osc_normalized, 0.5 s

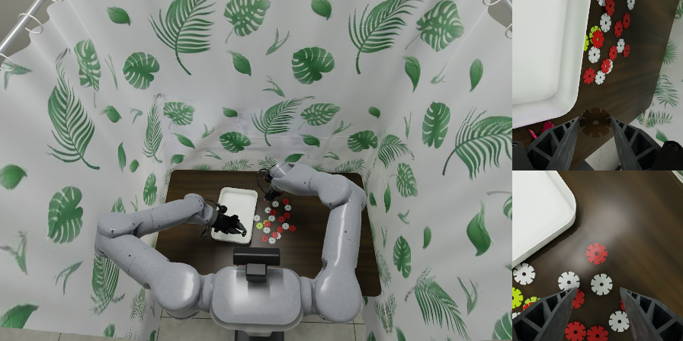R 494 -56 82, 13 13 -98, 74 -68 1, 40. L 302 77 111, -12 -73 -67, 11 -68 73, 31. Camera -122 -12 1320, 52 3 -85, 3 -100 -1

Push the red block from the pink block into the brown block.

[0.089, 0.111, -0.204, 0.027, -0.021, 0.005, -0.01, -0.072, 0.048, 0.019, -0.059, 0.100, 0.195, 0.40]
